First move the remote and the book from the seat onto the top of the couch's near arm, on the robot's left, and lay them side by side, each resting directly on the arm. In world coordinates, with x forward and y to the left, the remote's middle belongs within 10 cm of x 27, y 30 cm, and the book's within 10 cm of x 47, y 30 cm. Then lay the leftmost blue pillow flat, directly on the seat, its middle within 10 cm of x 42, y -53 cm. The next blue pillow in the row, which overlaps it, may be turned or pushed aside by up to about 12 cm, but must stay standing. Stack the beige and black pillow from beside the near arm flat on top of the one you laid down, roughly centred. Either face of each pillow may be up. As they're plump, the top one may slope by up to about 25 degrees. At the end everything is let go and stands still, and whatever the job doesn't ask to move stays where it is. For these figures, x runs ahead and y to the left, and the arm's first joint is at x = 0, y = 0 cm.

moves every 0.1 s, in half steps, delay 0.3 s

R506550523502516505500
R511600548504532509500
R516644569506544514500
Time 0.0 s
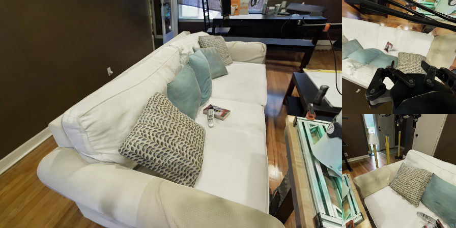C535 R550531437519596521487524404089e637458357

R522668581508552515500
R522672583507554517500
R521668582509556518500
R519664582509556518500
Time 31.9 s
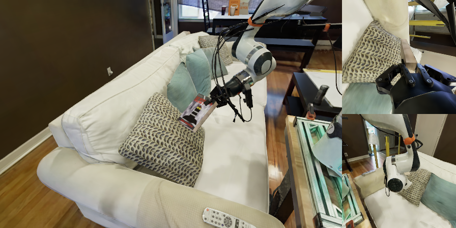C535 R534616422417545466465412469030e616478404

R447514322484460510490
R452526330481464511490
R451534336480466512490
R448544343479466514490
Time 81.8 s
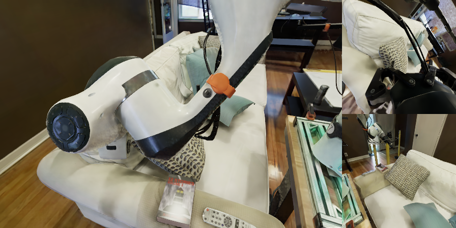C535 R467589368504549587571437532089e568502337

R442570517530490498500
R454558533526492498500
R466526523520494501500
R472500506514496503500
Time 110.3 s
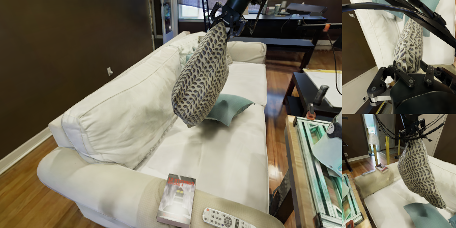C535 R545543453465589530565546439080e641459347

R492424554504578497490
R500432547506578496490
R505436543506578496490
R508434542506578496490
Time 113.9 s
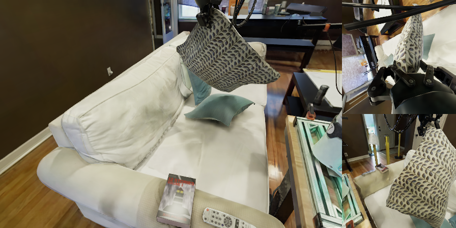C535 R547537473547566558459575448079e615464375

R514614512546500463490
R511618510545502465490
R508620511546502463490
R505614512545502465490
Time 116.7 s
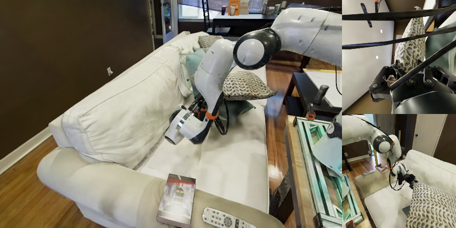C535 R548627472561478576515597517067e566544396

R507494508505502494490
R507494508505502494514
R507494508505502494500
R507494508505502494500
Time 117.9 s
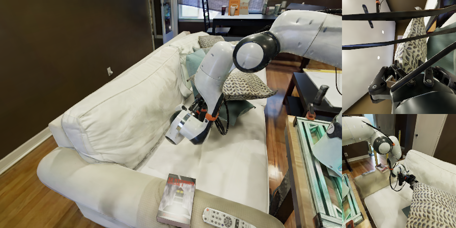C535 R549627473561475575516597520072e566546395

R499494502
R499494502
R499494502
R502494505
R504496509
R506496510499500497505
R507496513498500499505
R507496513498500499507
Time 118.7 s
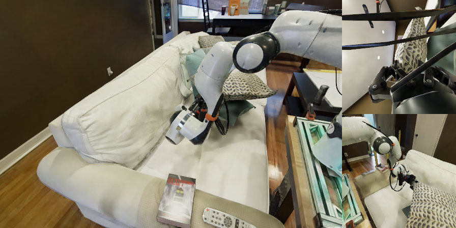C535 R549627473561474575517597520071e566546395

R507500513
R507500513497498501506
R507502513
R509506514496500503506
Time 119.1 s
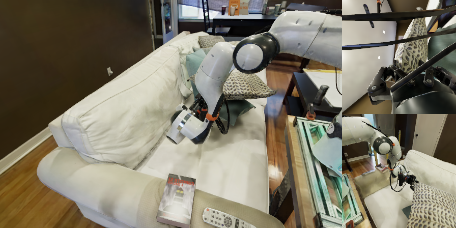C535 R550626475561473574518596520079e566546396

R511506514
R508508511
R506510510494498504500
R505510507494498504460
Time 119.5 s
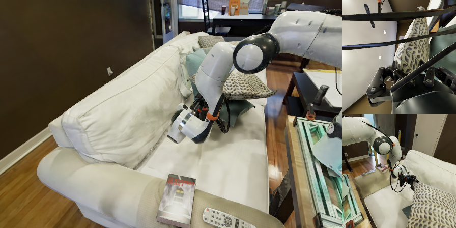C535 R551625476561471574519596521085e566546396

R505510507494498504460
R505510507494498504460
R505510507494498504460
R505510507494498504460
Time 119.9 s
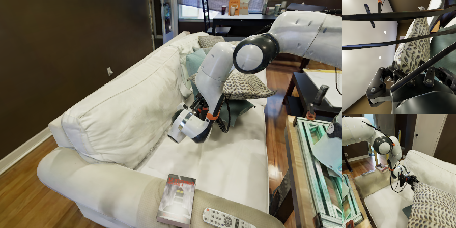C535 R551625476561471574519596522082e566546396

R505510507494498504460
R506508505495500504460
R505504503
R504502502
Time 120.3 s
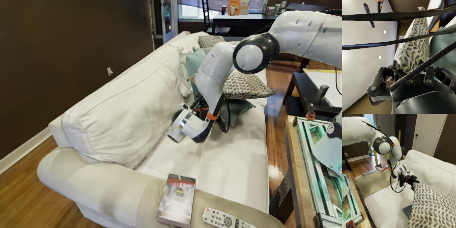C535 R551626477560472575519596521078e566546396

hold
hold
hold
hold
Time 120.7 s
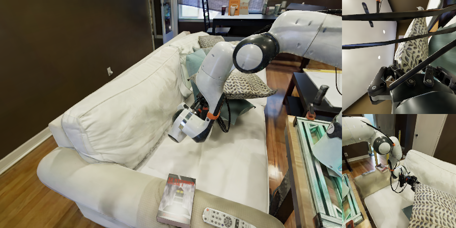C535 R552626477561473575518596520076e567546397

hold
hold
hold
hold
hold
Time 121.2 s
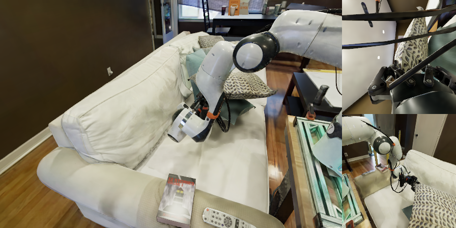C535 R552626477561474575517597519075e567546397

hold
hold
hold
hold
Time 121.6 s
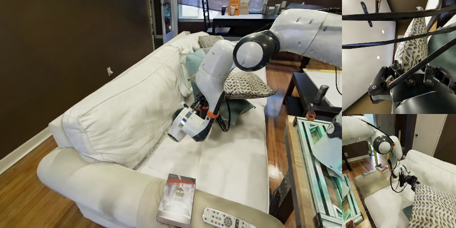C535 R552626477561474575517597519074e567545397

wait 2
R498500495504500497490
R497502489507500495490
R492502485512500495490
R490502479515500492490
R488502476519500489490
R484502474522502489490
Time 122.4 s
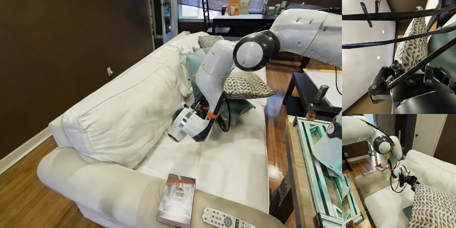C535 R552627477561474575517597519073e567546397

R481498472522502487490
R479494471524502488490
R477490470525502486490
R477484470527504487490
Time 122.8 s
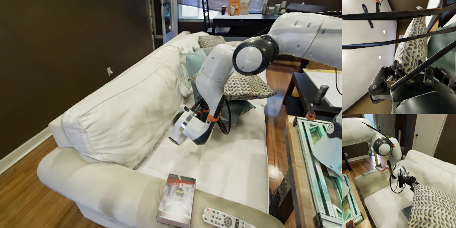C535 R552629475560471574518596523073e566549396

R479480476524504488490
R480474478522504489490
R481470481519504489490
R482466482516504490490
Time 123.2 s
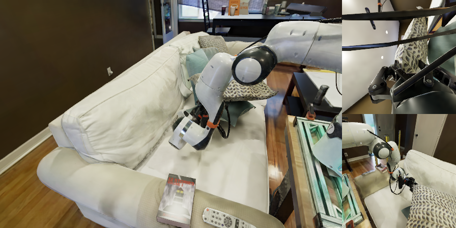C535 R551631473559466573520594527073e566555393

R482466482514504489490
R482466482514502489490
R482466482514502489490
R482466482514502489490
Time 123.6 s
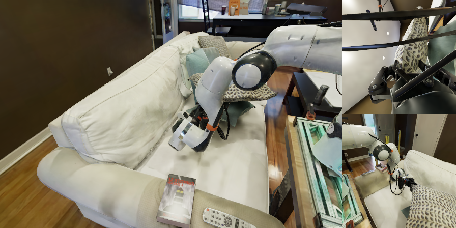C535 R551632473560465572520594529073e566558392

R482466482514502489490
R482466482514502489490
R484458483514502489490
R486454484513504488490
R489450486510504489490
R492448489509504491490
R493448492506504492490
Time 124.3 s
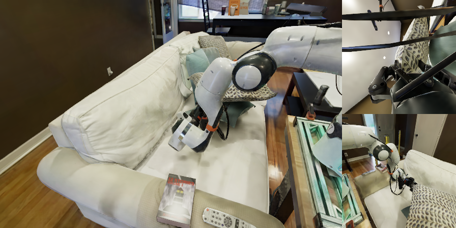C535 R550630472559463572521593531073e566558392

R493444492505504494490
R493448492505504494490
R494454490504504493490
R495460488503504495490
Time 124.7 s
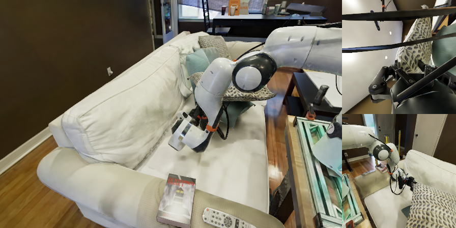C535 R550628473559461571522592533071e566558391

R497464487503502495490
R498466486503502495490
R498466486504502493490
R498466486504502493490
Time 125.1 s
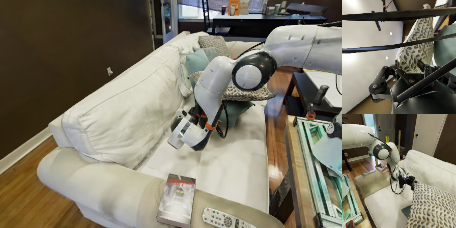C535 R549626473559460570522592534069e566557392

R496468487501502494490
R496470487501502494490
R496470487501502494490
R496470487501502494490
R496470487501502494490
R496470487501502494490
R497470487
R497476492
R500484496
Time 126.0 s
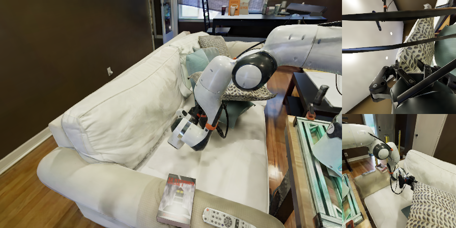C535 R549625472559460570523591534068e565556391

R501490498
R502494501
R502496501
R500496500
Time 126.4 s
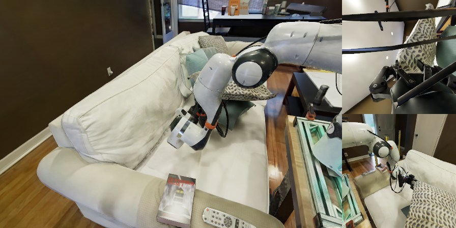C535 R549623471559459570524591533067e565554391

R500496500
R506496496
R513496493
R518496491
R522496489
R524496488
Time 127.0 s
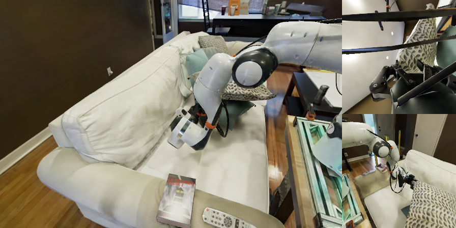C535 R549623471558459570525591533066e565554391

R527496487
R521496490
R516498495
R513498497
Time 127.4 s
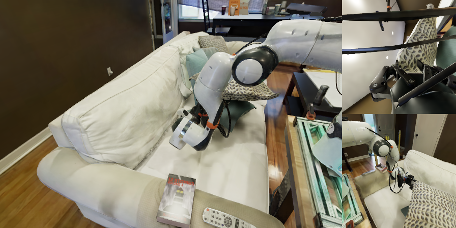C535 R551622470558458570526591533066e564552391

R510498498504500505490
R510500498504500505490
R507500499504500505490
R507500499504500505490
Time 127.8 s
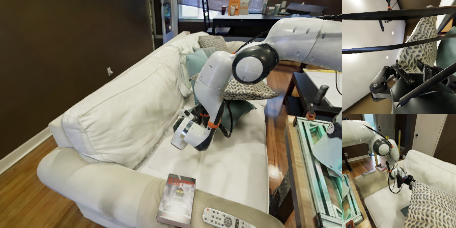C535 R552622469558458570527591533066e564551391

R507500499504500505490
R507500499504500505490
R507500499504500505490
R507500499
R504500500
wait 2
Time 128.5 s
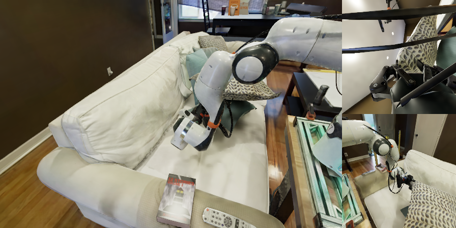C535 R553622469558458569525591534066e564551391

hold
R502496501
R502490501
R502484501
R502478501
R501476503
R501474503
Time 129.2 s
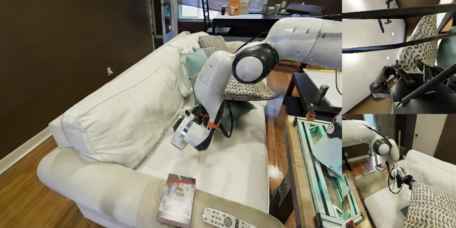C535 R553621468559458569525591534066e564550391

R500476504
R500478509
R497484514
R495488518
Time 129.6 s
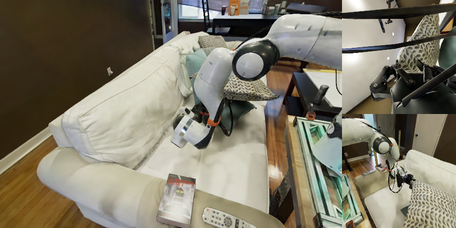C535 R553618469559458569525590535065e564548391

R494490521
R492494525
R491496522
R490500520
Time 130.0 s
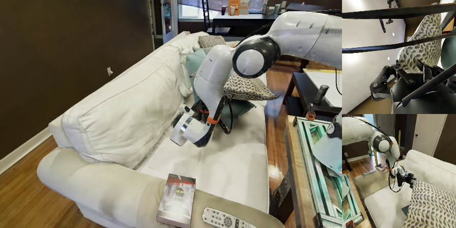C535 R553616470559457568524590535065e564546392

R491502518
R489504517
R489504517
R489502517
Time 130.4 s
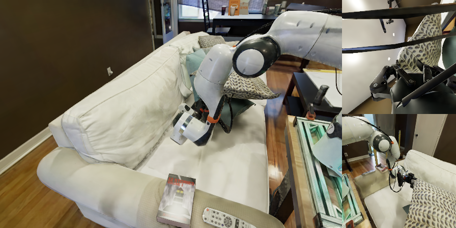C535 R553615470559457568524590536065e564546392

R489502517
R489502517
R489502517
R489502517
R490502515
R491502513
R494502508
R495502506
R494502504
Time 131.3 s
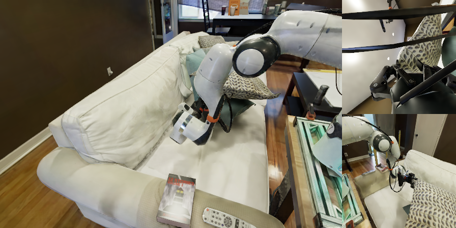C535 R552615472559458569524591535064e564546392

R494502504
R499502511
R505502516
R505510516
R504518513
R501522507
R496526503
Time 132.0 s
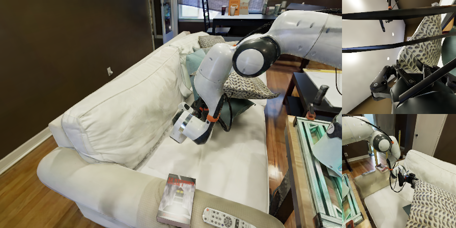C535 R553615473560458569524591534063e564546392

R494528499499498497519
R492530498501498498519
R488532489496496500526
R485538481489496503519
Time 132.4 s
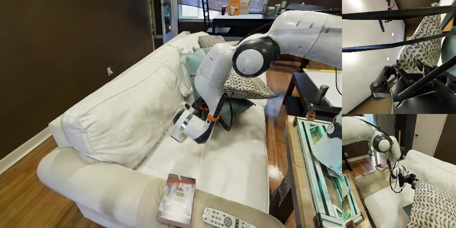C535 R554616474560458569524591534063e564546393

R480544469483494507510
R479548462478492509500
R480554460477492511500
R483556462474494511500
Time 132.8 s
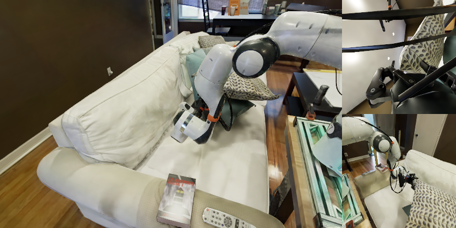C535 R553616473559458569524591535089e564546392

R488562467475496514500
R493568470475498514500
R495572470477498515500
R495574470478500513500
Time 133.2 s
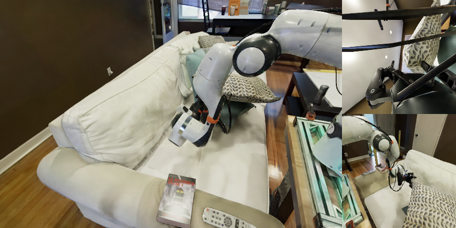C535 R549619469557463573521593530089e563545391

R496574469478500513500
R496576469479500514500
R498566472482500513500
R500556478486500511500
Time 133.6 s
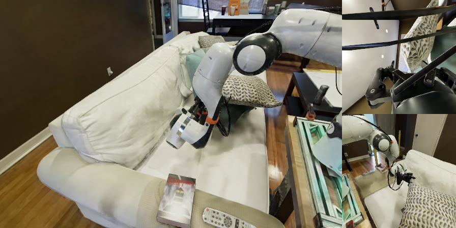C535 R547624467558470576518595524089e563544390

R503550481488502510500
R505548482489502508500
R505546482489502508500
R504546484489502508500
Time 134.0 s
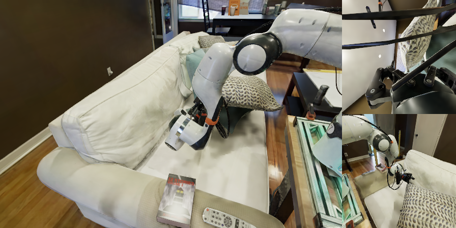C535 R547626465558473577517596521089e563544390

R504546484489500508500
R504546484489500508500
R504546484489500508500
R504546484489500508500
R504546484489502508500
R504538484492502507500
R504526488497500505500
R502520492
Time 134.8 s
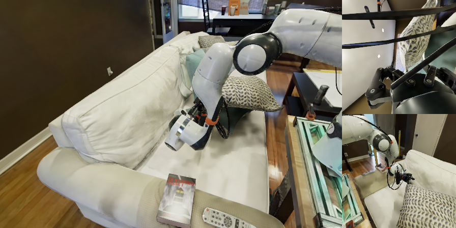C535 R547629465559477577515597518089e563544390

R504518493
R503516495
R503516495
R503516495
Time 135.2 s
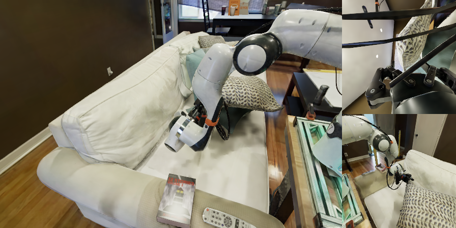C535 R547630464559478578515597517089e563544390

R503516495
R503516495
R503514495
R502510496
R499506497
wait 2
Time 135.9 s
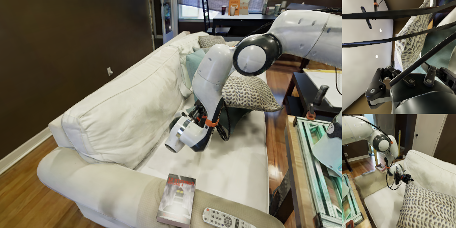C535 R547632463559479578513598517089e563545390

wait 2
R481500484493502505500
R465500468486502511500
R447496450475502519500
R436486440467500526500
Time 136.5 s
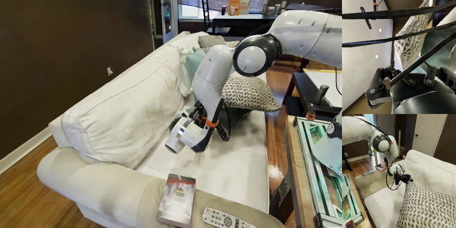C535 R547632463559479578513598516089e563544389

R434458437453500534500
R439432435441498540500
R463388445439498541500
R489352461441496537500
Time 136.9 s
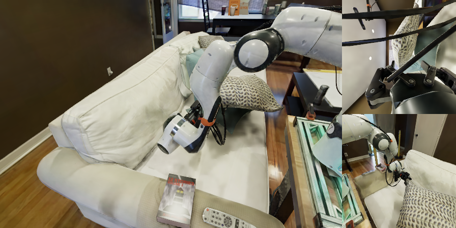C535 R538635454562498579500600503089e563536389

R511328470445494533500
R527322473448492532500
R537370481463492519500
R542418488480490508500
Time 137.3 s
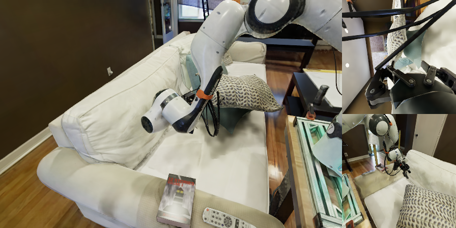C535 R527620446559534573476594475089e570512390

R541466494492490498500
R535498493495492493500
R527506496495494493500
R520500501496494495500
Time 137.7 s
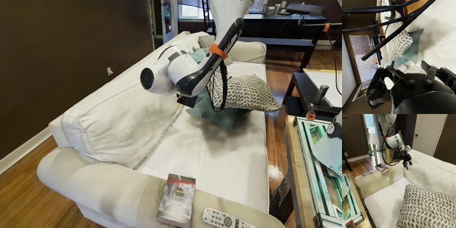C535 R528603444554550568466586463089e581491390

R515496506497496496500
R514494507497496496500
R514492507
R514492507
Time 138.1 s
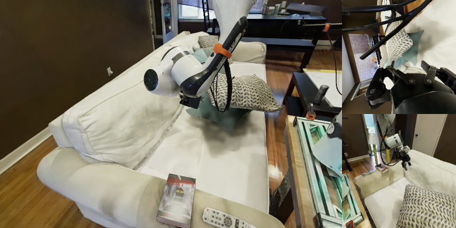C535 R530605442553550568468586461089e582490390

R514492507
R514492507
R512492506
R509492505
R505492503
R500494500
R498496499
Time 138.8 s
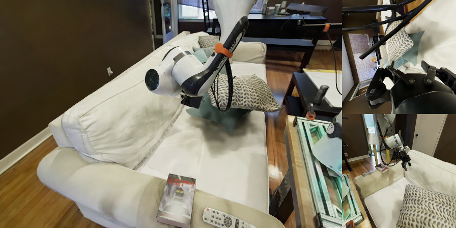C535 R532604443554550568469586460089e583489390

hold
hold
R496500503
R496500503
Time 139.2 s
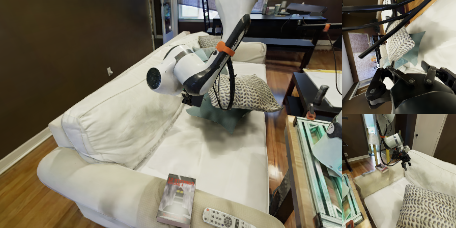C535 R532604443553550568470586460089e584488390

R496500503
R496500503
R496500503
R496500503
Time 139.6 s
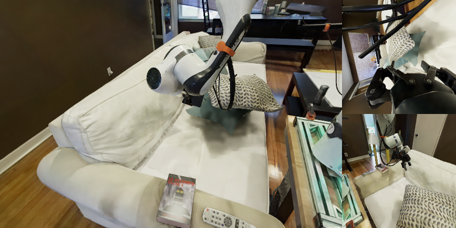C535 R532604443553550568470586460089e584488390

R496500503
R495500502
R496500503
R496500503
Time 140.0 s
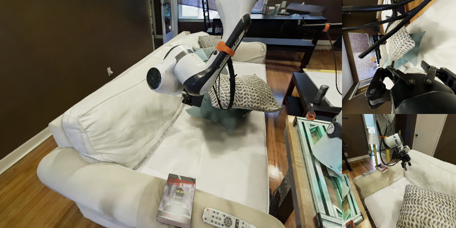C535 R532604443553550568470586460089e584488390

R496500503
hold
hold
hold
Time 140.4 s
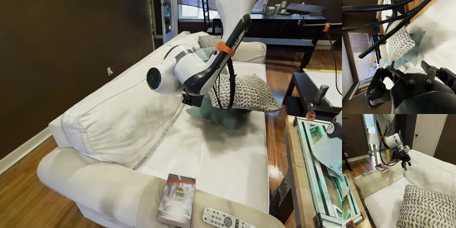C535 R532604443553550568470586460089e584488390

hold
hold
hold
hold
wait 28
done
